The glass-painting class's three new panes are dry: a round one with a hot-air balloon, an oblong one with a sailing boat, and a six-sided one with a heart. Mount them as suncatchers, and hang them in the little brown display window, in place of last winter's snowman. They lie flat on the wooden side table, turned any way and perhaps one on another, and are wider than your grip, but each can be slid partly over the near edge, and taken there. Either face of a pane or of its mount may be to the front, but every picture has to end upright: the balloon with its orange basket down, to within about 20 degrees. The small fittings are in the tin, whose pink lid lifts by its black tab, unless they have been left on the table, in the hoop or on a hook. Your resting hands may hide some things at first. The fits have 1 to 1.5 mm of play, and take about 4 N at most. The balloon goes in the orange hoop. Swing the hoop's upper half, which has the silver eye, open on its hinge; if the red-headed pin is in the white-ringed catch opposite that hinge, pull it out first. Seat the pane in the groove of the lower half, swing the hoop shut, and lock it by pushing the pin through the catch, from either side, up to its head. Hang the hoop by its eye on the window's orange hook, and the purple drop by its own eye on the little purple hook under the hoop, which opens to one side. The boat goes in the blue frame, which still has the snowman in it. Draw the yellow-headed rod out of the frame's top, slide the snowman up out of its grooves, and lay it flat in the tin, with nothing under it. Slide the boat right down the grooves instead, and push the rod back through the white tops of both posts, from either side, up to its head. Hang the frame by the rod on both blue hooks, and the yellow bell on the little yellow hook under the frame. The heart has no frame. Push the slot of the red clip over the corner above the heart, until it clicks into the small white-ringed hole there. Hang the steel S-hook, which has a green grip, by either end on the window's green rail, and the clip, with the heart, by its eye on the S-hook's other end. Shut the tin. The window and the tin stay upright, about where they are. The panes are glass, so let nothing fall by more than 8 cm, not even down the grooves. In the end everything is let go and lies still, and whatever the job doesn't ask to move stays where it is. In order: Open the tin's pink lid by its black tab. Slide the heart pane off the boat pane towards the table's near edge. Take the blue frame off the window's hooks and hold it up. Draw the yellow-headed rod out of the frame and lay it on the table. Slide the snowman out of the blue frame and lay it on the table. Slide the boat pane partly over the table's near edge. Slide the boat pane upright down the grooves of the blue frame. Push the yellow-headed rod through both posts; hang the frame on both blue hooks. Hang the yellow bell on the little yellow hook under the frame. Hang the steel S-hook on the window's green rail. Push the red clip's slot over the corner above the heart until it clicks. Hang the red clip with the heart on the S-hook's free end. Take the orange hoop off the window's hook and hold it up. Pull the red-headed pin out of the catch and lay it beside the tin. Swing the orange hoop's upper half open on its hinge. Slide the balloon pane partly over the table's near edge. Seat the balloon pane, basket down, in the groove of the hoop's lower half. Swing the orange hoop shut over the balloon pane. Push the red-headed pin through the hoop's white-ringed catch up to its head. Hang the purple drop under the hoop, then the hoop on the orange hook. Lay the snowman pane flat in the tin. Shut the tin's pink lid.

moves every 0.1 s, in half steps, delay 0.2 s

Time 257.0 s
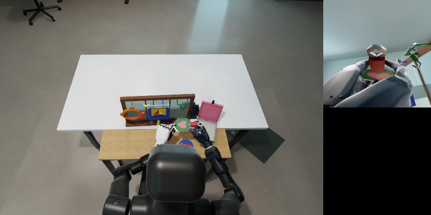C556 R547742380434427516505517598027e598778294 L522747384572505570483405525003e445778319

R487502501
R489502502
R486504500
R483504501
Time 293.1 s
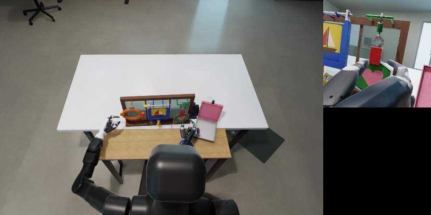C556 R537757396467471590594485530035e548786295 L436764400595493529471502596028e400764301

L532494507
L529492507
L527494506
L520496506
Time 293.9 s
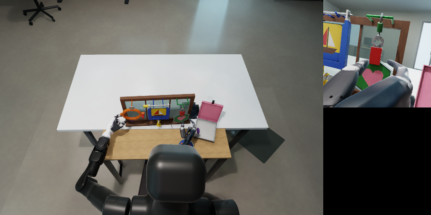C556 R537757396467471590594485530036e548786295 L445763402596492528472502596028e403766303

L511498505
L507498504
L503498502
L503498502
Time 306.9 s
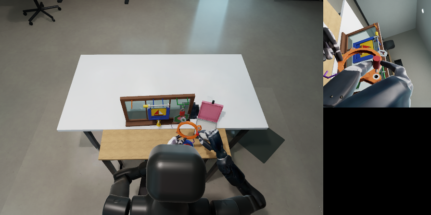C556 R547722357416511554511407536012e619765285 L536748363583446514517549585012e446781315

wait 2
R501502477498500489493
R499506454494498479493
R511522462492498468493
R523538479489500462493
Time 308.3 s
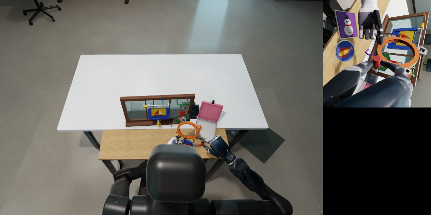C556 R557740350438564546458424550012e636741276 L536748363583446514517549585012e446781315

R532554517492500458493e506474516
R530552520493500460493e502486523
R525556524493498464493
R523556527493498464493
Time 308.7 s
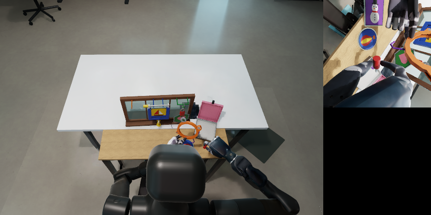C556 R563752351460582540439443555012e638735277 L536748363583446514517549585012e446781315

R515528524498500477493
R512524525499498480493
R516544527496498473493
R512538525494500479493
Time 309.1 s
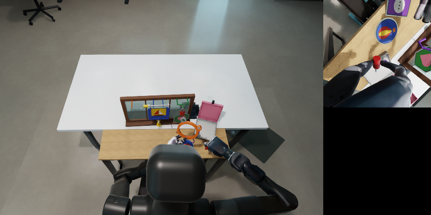C556 R568761354477591535428460557012e638734282 L536748363583446514517549585012e446781315

R509532530496498481493
R513546530496498473493
R508540527497498479493
R505536529497498479493
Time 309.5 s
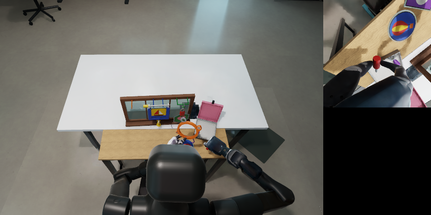C556 R572773358496596529422479559012e636736287 L536748363583446514517549585012e446781315

R511550531494498472493
R506540528494498479493
R497530527499498487493
R497534522499498490493
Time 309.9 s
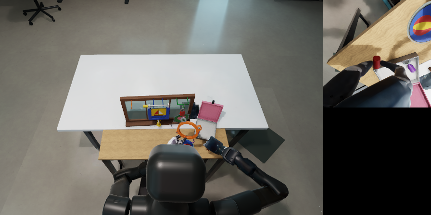C556 R576782362512596525419495559012e633739293 L536748363583446514517549585012e446781315

R497540515497498491493
R497528512497500493493
R494522508
R494520506
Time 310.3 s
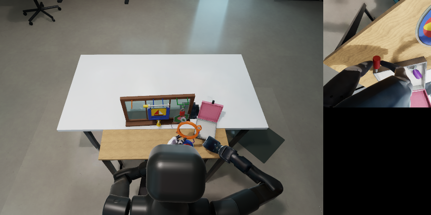C556 R577788365519595524419501559012e631742296 L536748363583446514517549585012e446781315

R494522501
R494518501
R496520499
R496520499
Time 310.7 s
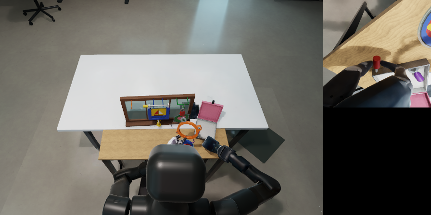C556 R577791366520595524419502559012e629744297 L536748363583446514517549585012e446781315

R494520498
R494516498
R494510498e499496504
R496504499e501494506
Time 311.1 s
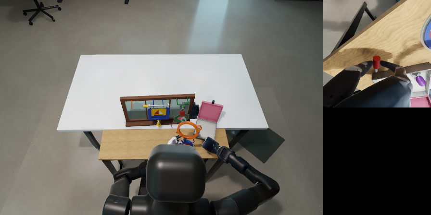C556 R577794366520595524419502559012e629745297 L536748363583446514517549585012e446781315

R499498504
R501490510
R499496504
hold
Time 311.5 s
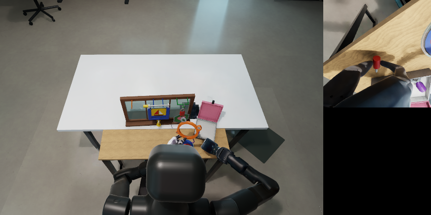C556 R576796365519595523419502558012e629745297 L536748363583446514517549585012e446781315

hold
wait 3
R500506500
R500512500
R500516500
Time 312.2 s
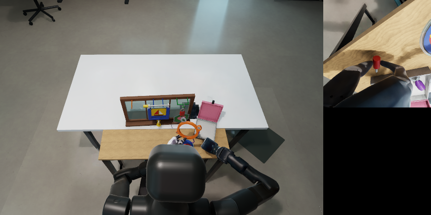C556 R576795365519595524419501558012e629745297 L536748363583446514517549585012e446781315

R499518497
R498514496
R494510494
R496506495
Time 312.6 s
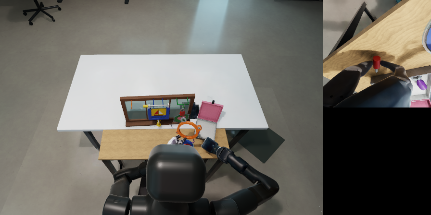C556 R577797366519595524419501559012e629745297 L536748363583446514517549585012e446781315

R496506495
R496506495
R496506495
R498504496
hold
R498502499500500500521
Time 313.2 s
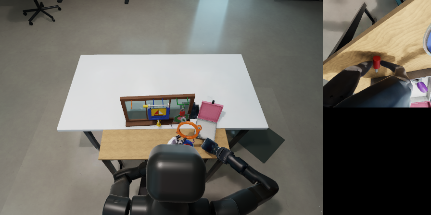C556 R576797366519595524419501559012e628746297 L536748363583446514517549585012e446781315

R498502499500500500521
R498502499500500500513
hold
hold
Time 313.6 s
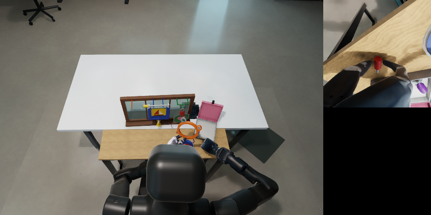C556 R576798366519595524419502559022e628746297 L536748363583446514517549585012e446781315

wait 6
R496470492 L497500505509490504492
R490444486 L492502512519480508492
R482424488505502511500 L493506514522476510492
R482418495512506522500 L494510513522478510492
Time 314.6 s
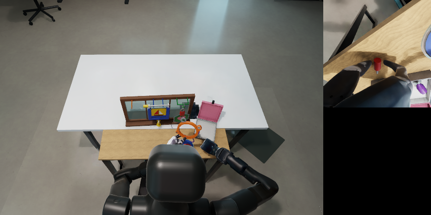C556 R574794363518596522419502559023e629745296 L536747364584447515510542590012e447781315

R492452494507504514500 L497510508513486506492
R494474491507506519500 L496510509513484506492e519516474
R489476495507510529500 L492506512519478508492e525520469
R484474494510512535496 L493510514521476509492
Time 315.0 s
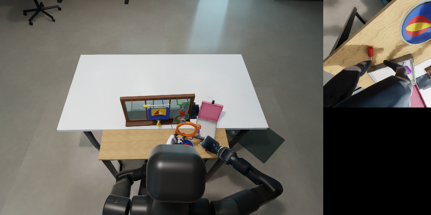C556 R571782364506596529422487561023e631743294 L535748367585450519496529596012e449783313

R485482490508510534500 L493512514519476510492
R483484489507510536500 L492510516522476510492
R481482490507512536500 L493508514522476510492e530514472
R478482490507512536500 L493510514522476510492e535516468
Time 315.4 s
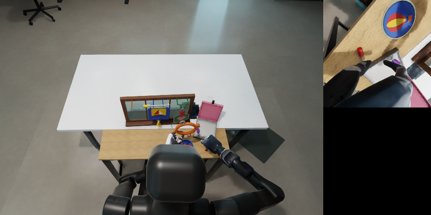C556 R568775364486591538433463564023e631746288 L533749370584452525478512597012e454785309

R473484490508510539500 L492512516521474509492
R474482492508510539500e470564458 L495512511511484505492
R474484492508510539500e461570457 L497506505
R467488488507510540494 Le515510474
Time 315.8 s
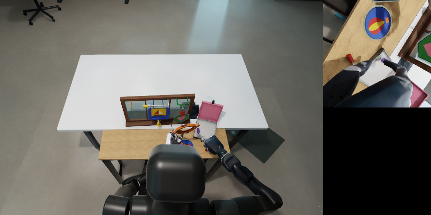C556 R565769365468582548450443565023e629753281 L532751373583454531464496593012e458787306

R466488487506508542494 Le517512471
R470478495510510543500 L497504501
R471478497510510540500e434572469 L500504500
R471478497510510540500e424576469
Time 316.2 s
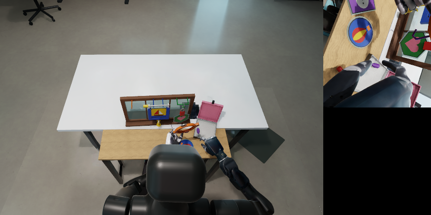C556 R560765364452567556471427562019e621764275 L532750373583454531463496593012e460788304

R466478494510510543500
R464478493510510543495
R471472497510512543495
R471470500511512541500e404560482 Le508504488
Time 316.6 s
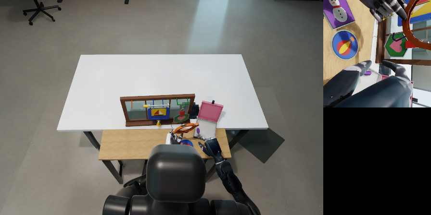C556 R555760364442549565495418557016e609776271 L532750373583453532463497593012e461788303

R471470500513510542500e394558483 Le508504488
R465470498512510544500
R467474500509510544500
R470470502512512544500
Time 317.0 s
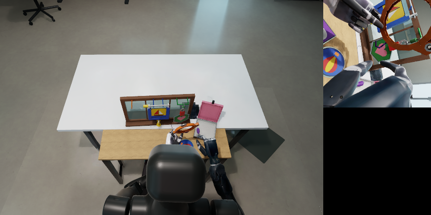C556 R550753365437527573521415549013e593785269 L532750373583453532463497593012e461788302

R472472503513512542500
R472472503511510541500e381524495
R474470502511510541500e377518498
R473470501511510541495
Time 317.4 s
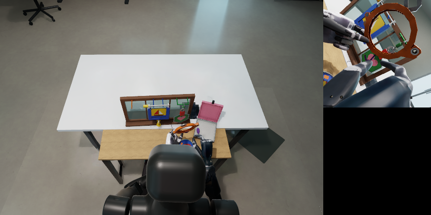C556 R546748365439505579545420539013e576790268 L532750373583454532463496593012e462788302

R474476502508508534495
R479480503507506529500
R487486501505504518505
R489488502503504514496
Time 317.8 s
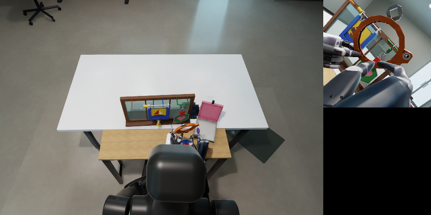C556 R542743366446487583564430531004e560792268 L532750373583454532463496593012e462788302

R492488502504504515500
R490486501506504516500e482498509
R487486501506504516500e485498512
R492484504504504515500
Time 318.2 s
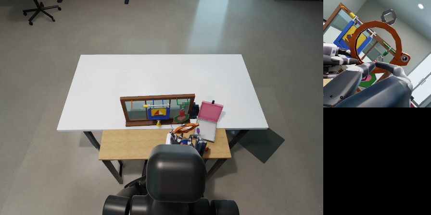C556 R540742365449479584571436528000e553792268 L532750373583454531463496593012e462788302

R497490505503502509500
R496494502
hold
hold
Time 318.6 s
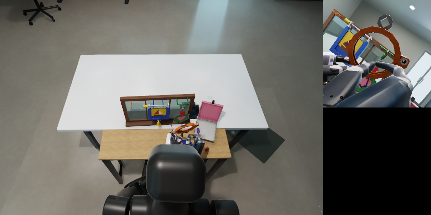C556 R539740366452475584576439525000e551791270 L532750373583454532463496593012e462788302

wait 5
R492482519
R483466539503500499500
R478462541505500496500
R475466534506498494500e504494555
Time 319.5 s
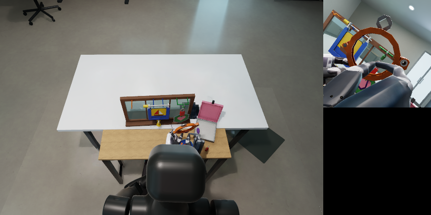C556 R538738369453474584576440524000e550791273 L532750373583454531463496593012e462788302

R480468516506500487500e515496539
R483464501507502478500
R487464491509506472500
R482462488508504469500
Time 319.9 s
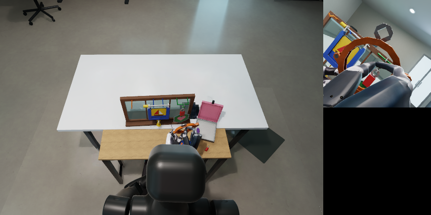C556 R534732373451475584571433522000e551790281 L532750373583454531463496593012e462788302

R474466488509506465500
R468464483512506460500e504498515
R463470483512506460500e496498509
R459476482513506463500
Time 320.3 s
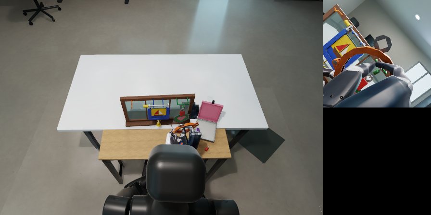C556 R528726371450483585553417515000e554790284 L532750373583453532462497593012e462788302

R452480482513504463500
R451486484512504460500
R456494487512506460500e500498507
R456500487512506460500e497498505
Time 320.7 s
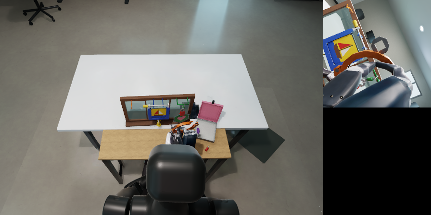C556 R520723368450490586530405506000e554790286 L532750373582453532462497593012e462788302

R454508489510506463500
R456514490508504467500
R473510494505502477500
R481510497506502480500
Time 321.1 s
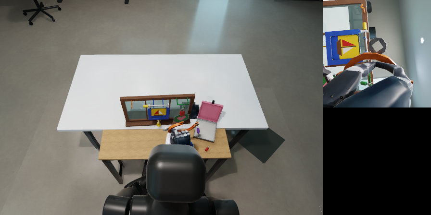C556 R511724365452496588505400498000e555789287 L532750373582453532462496593012e462788302

R481510497506504480500
R479512496504502479500
R487508498502502487500
R489508498502502489500
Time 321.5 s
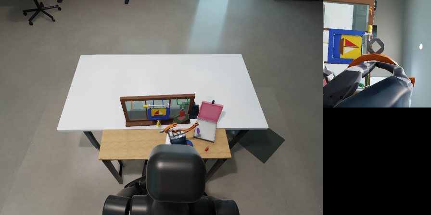C556 R508726365453499589492400495000e556789288 L532750373582453532462496593012e462788302

R489508498503502488500
R487510498504500486500
R487510498504500486500
R487510498503502488500
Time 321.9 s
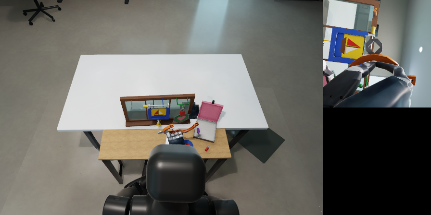C556 R506728364455501589485401493000e557789289 L532750373583453532462496593012e462788302

R494506498502500494500
R496502499
hold
hold
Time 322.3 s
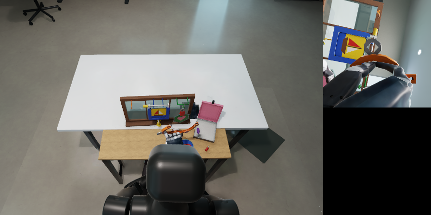C556 R505729364455502589481402492000e558789289 L532750373583453532462496593012e462788302

hold
R515494484
R533484469
R554498459493502496500
R563524460481504492500
